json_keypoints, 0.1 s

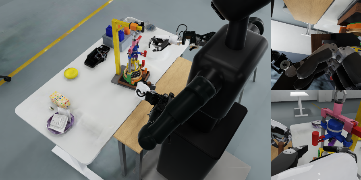R 424 -57 266, 24 95 -21, 97 -24 0, 29, tips -15 119 192, -16 175 200, -26 128 150, -48 134 143, -69 139 137. L 317 87 164, 19 -95 -24, 95 24 -20, 19, tips 57 137 190, 60 178 201, 60 135 146, 80 139 136, 101 145 128. Camera -145 775 1143, 40 -48 -78, -77 -64 0
{"right": {"points": [396.1, -171.2, 291.4, 400.5, -51.5, 265.8, 448.2, -63.3, 265.9], "thumb": [-14.8, 119.0, 191.9], "index": [-15.9, 175.0, 200.4], "middle": [-26.3, 127.5, 149.7], "ring": [-47.7, 133.9, 143.5], "little": [-68.8, 139.3, 137.3]}, "left": {"points": [295.1, 201.4, 193.1, 335.9, 91.8, 160.0, 299.1, 82.6, 167.8], "thumb": [57.3, 136.8, 190.3], "index": [60.1, 178.5, 200.6], "middle": [59.8, 135.4, 146.1], "ring": [79.7, 139.3, 136.2], "little": [100.6, 144.6, 128.3]}}

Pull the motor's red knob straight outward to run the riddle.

{"right": {"points": [395.1, -176.1, 291.5, 396.5, -55.7, 265.8, 449.9, -68.9, 265.8], "thumb": [-14.8, 119.1, 191.9], "index": [-15.9, 174.9, 200.4]}, "left": {"points": [295.1, 201.3, 193.2, 327.0, 89.5, 161.9, 307.9, 84.8, 165.9], "thumb": [57.3, 136.4, 190.4], "index": [60.1, 178.0, 200.5]}}
